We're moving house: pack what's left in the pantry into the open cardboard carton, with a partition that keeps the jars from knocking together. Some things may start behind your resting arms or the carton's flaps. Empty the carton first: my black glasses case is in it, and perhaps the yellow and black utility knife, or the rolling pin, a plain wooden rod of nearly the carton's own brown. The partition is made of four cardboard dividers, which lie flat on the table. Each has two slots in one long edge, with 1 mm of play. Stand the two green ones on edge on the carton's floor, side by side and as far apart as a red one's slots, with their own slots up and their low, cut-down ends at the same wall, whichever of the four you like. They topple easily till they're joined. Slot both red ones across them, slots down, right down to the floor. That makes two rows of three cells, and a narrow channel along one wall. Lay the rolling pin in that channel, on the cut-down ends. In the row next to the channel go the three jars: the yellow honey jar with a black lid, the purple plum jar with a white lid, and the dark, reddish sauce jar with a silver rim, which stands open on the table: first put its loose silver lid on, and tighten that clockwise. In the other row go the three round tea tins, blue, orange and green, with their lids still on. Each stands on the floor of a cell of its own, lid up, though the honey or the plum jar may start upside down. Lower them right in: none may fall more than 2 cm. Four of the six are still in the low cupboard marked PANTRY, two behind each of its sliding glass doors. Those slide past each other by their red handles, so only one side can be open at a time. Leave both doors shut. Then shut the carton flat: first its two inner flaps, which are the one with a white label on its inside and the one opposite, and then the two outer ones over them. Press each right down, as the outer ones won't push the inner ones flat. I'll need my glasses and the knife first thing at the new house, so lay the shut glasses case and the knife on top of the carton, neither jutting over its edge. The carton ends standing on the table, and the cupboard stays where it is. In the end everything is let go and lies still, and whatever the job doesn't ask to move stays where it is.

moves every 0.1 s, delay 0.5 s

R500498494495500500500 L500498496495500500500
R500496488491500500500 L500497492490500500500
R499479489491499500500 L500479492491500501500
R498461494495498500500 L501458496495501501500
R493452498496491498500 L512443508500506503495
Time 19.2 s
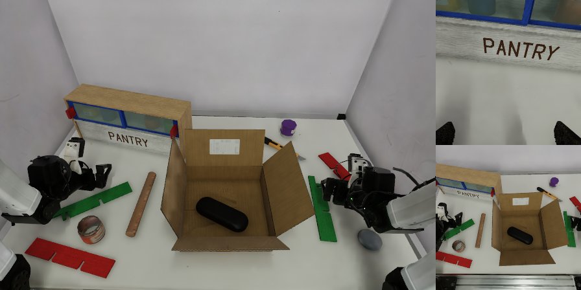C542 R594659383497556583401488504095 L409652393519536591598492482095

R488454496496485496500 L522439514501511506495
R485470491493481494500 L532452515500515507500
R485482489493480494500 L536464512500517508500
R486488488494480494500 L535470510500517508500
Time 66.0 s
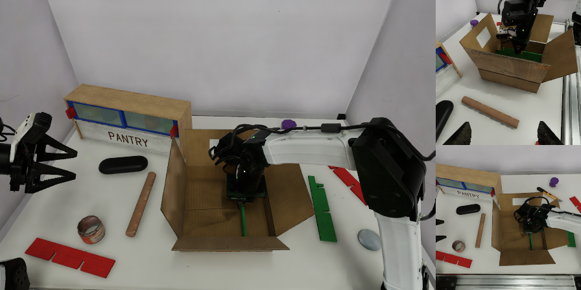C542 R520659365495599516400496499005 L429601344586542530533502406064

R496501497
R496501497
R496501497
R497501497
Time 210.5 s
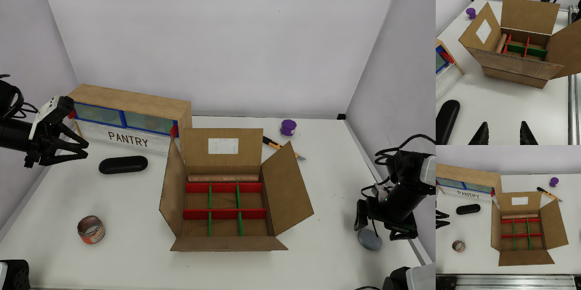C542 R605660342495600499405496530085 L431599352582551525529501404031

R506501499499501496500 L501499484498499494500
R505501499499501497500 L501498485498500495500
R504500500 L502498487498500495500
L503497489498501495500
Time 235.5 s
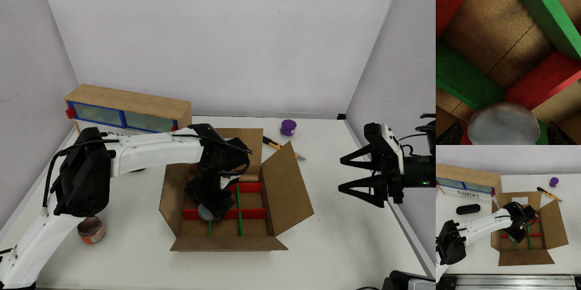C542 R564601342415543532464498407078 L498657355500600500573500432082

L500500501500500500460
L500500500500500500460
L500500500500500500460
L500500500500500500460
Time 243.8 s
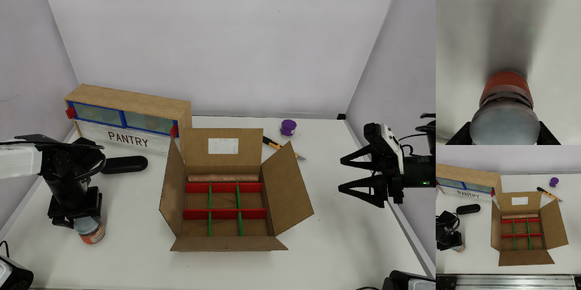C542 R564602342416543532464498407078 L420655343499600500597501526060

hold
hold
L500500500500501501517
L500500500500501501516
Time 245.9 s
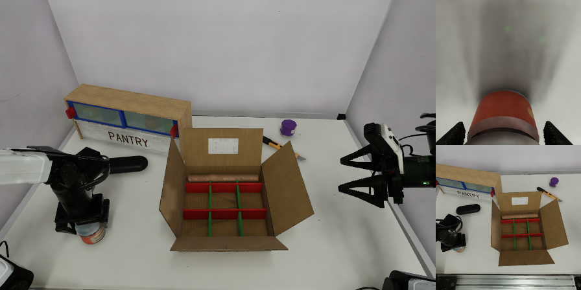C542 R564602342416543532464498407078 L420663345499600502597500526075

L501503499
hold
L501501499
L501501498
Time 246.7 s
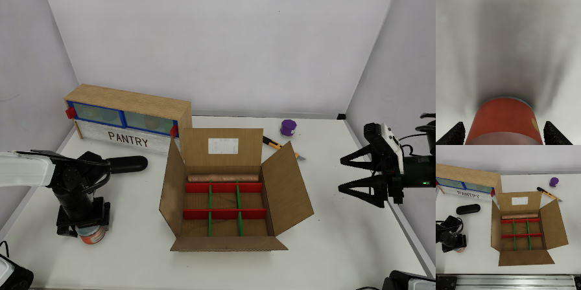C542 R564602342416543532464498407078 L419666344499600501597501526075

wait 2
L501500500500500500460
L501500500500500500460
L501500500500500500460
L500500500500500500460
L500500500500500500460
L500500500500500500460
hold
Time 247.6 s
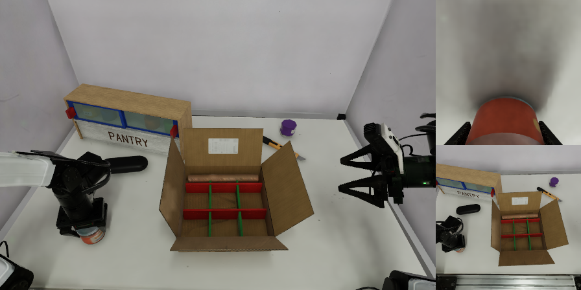C542 R564602342416543532464498407078 L419666344499600501597501526059

hold
hold
hold
R492489512502495503510 L497485493497500501490
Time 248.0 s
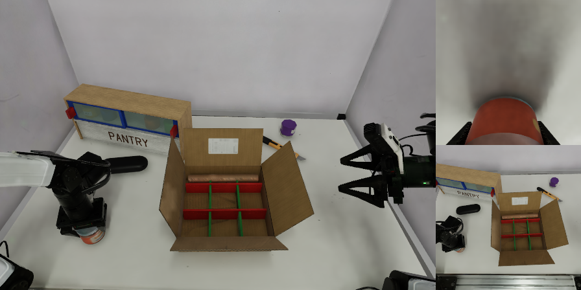C542 R564602342416543532464498407078 L419666344499600501597501526059

R483478524505491506510 L494470486494499503490
R474471532506486508506 L498457491496498502490
R467471533505484510500 L505447501501497500490
R466472530505484510500 L512445511506496497490
R463474525505485510500 L517449514509494496490
R461472521506484511500 L520453515510493495490
R459474519505484511500 L524454517512493494490
R457477518504483510500 L527453519513492492490
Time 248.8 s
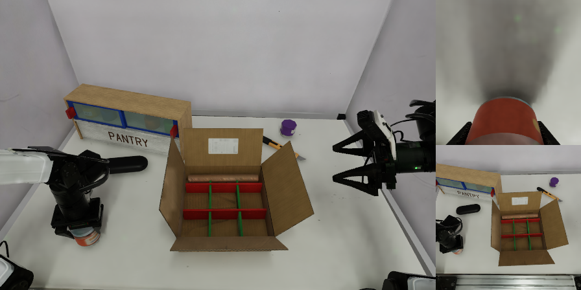C542 R559597350411540523474497403087 L419659342497600496597504526059

R455481515503483510500 L529452519514492491490
R455482512503483510500 L529452518514492491490
R453485508502483510500 L529451515514492490490
R453485506502483509500 L529450514513492489490
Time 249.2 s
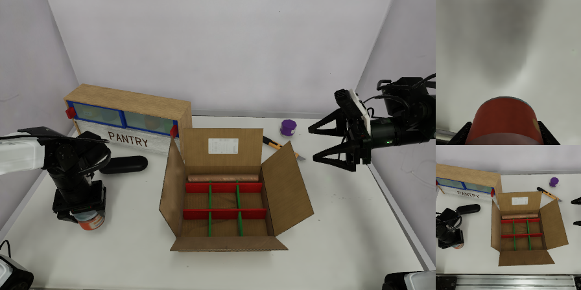C542 R548591357406532509490498401087 L425648346501600504596498529059

R453487503502483509500 L528450513513492489490
R452489500502483508500 L529448512513492488490
R452492497502483508500 L530448510513493487490
R452493495501483508500 L530448508512493487490
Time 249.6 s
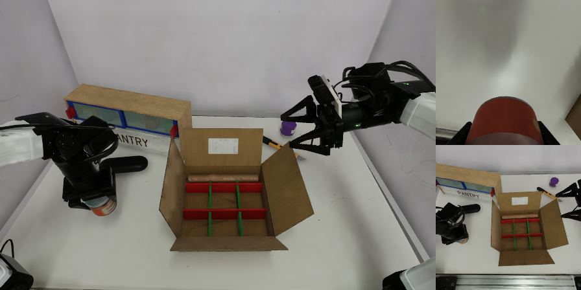C542 R536589361404527495504498400087 L433639349506599512594490532059

R453495491501484508500 L530448506512492486490
R454496489501484507500 L531447505511492485490
R456496488501485507500 L531449504510492485490
R458496487502486506500 L532450502509492484490
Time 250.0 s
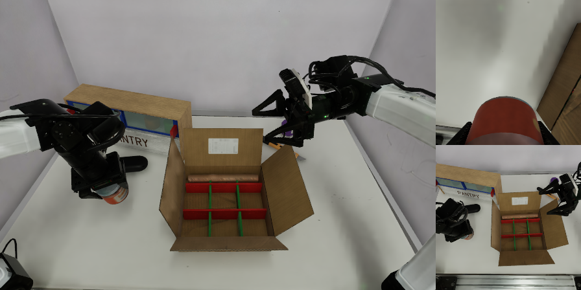C542 R521587363404521480521499402087 L442629351514597519592480534059

R461499486501488506500 L534451501508493483490
R465500485501489505500 L533455500507493484490
R466500485501491504500 L536455500506493483490
R468499485501492504500 L536456501506493483490
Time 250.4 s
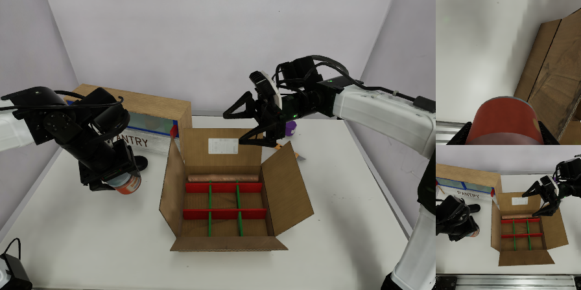C542 R505588361408515463538500407087 L453617350525593526587466535059

R473499487501494503500 L532459503506494484490
R479499488501496502500 L528460506507494484490
R484499491501498502500 L525461509507493485490
R488500493 L524461510508494485490
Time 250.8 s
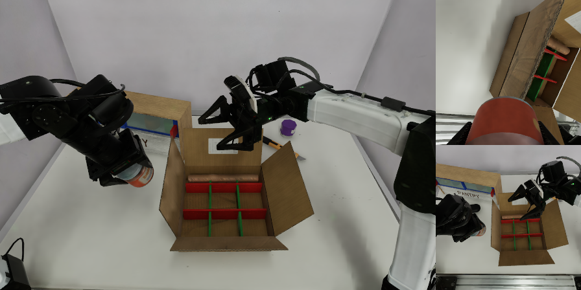C542 R495590357412513454546501411087 L461609348534590529583457537059

R489501493501499501500 L523461510508494486490
R491505494 L518465511508495487490
R493507496 L516467511508495488490
R495507498 L515468511508496488490
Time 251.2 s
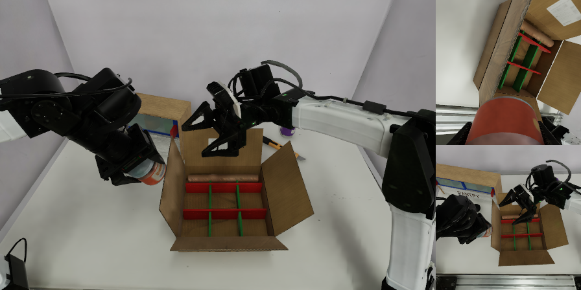C542 R488590353415511448552501415087 L468604345540587529578451539059

R495507499 L516467510509497488490
R495507499 L517465510509497488490
R495507499 L517464510509497488490
R496508500 L516465510509497488490
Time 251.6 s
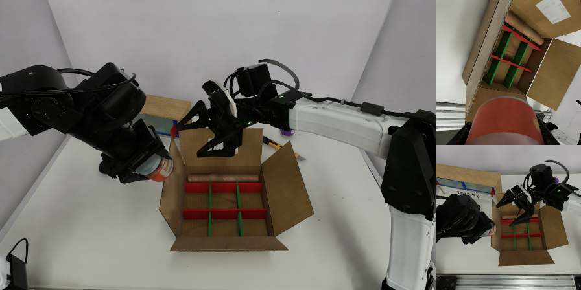C542 R486589351416510447554502416087 L472600345544585530574447541059

R497508500 L513468511508497489490
R498506501 L511471511508497490490
R499503501 L510471511508497490490
L509471511508497490490
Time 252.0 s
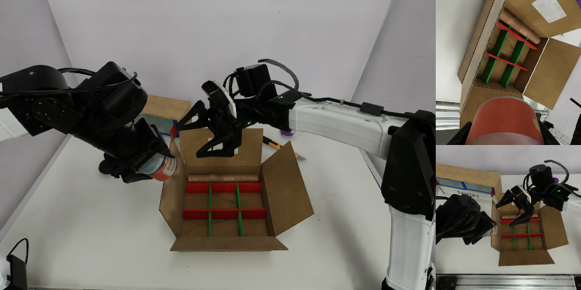C542 R485589351416510447554503416087 L475599344545584531573445541059

L509471511508498490490
L509471510508498490490
L508473509507498491490
L505480507506498493490
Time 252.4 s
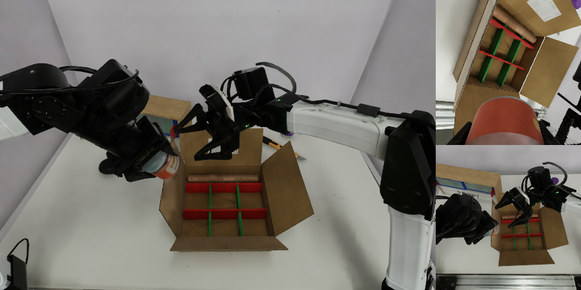C542 R485591351416510447553502415087 L476598344546583532572444541059

L502488504503499496490
L500495501
L498497499
L498498498
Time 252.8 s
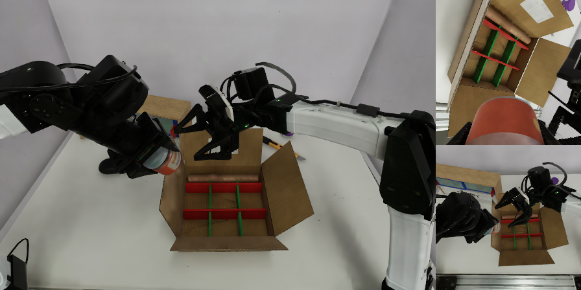C542 R484591351415511448553502415087 L477594346550579535569439540059

L498498499
L498498498
L498498498
L499498498
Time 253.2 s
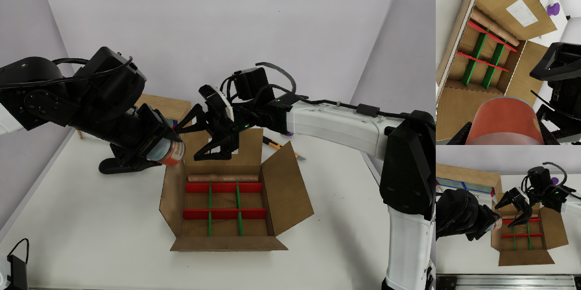C542 R484591351415511448553502415087 L478592347552577538566436539059

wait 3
L500502499
L500502499
L500502499
L499502499
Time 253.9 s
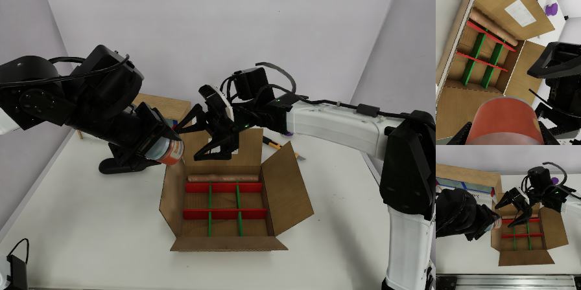C542 R484591351415511448553502415087 L478591347552576538566435539059

L499502499
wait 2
R495498497500501499500
R490497494499502498500
R486497492
R485496492
R488496497
R490497499
R491498500
R491498500
R491500498501501500500
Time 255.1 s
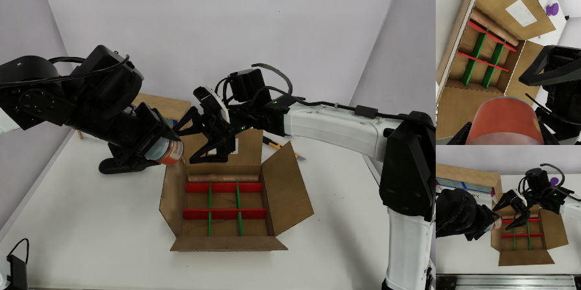C542 R481591348416511447554499416087 L478591347552576538566436539059

R491501498
R492502499
R493502502
R495502504
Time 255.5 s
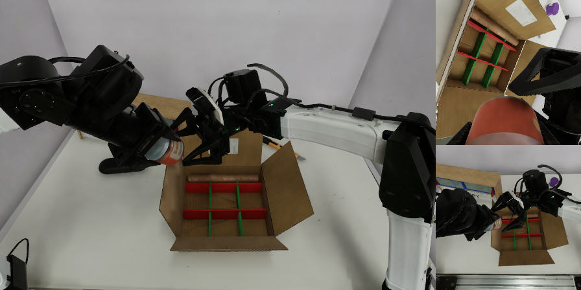C542 R479590346416512447553499415087 L478591347552576538566436539059

R496502505
R496502506
R496502506
R496502505
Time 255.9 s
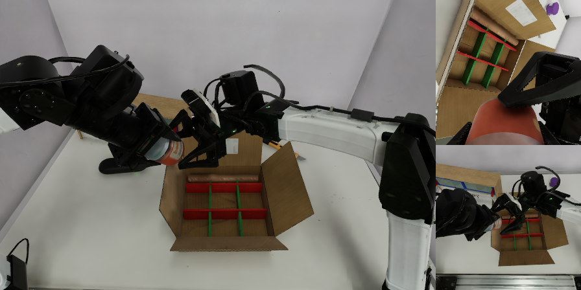C542 R477590344417512446554499416087 L478591347552576538566436539059

R497501505
R498499503
R499498502
R500497501
R500498501
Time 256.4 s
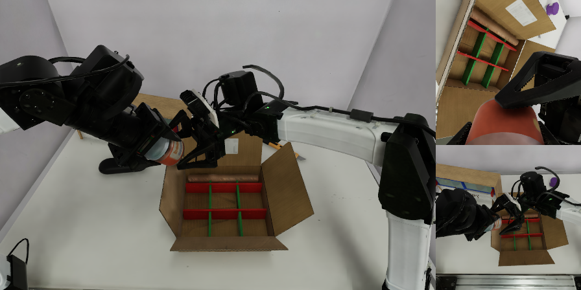C542 R477591344416512447554499416087 L478591347552576538566436539059

R500498500
R500498500
R500498500
hold
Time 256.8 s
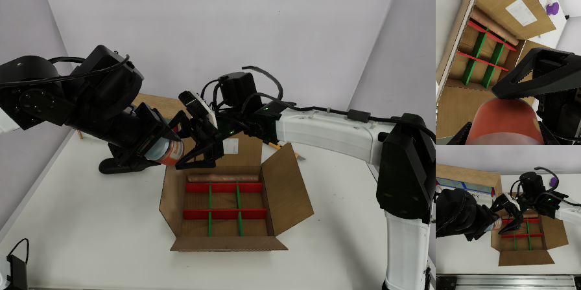C542 R476591345416512448552500415087 L478591347552576538566436539059

hold
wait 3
R500500500500500500460
R500500500500500500460
R500500500500500500460
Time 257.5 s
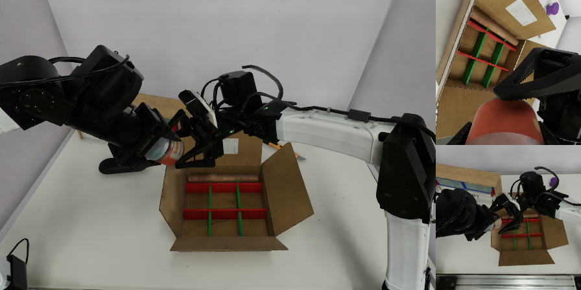C542 R476591345415512448552500415087 L478591347552576538566436539059

R501500499499499500460
R501500500499499500460
R501500500499499500460
hold
hold
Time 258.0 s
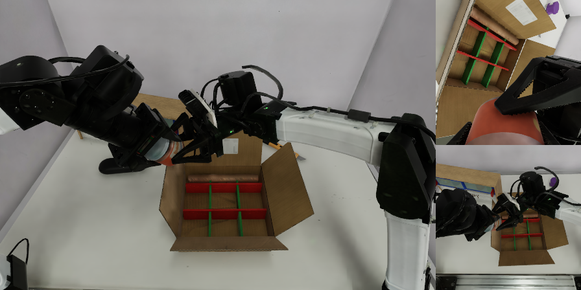C542 R476591345415512448552500415059 L478591346553576537566436539059

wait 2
L500500501501500501521
L500500501501500501521
L500500501501500500520
R501497499
R502494498 L500502501
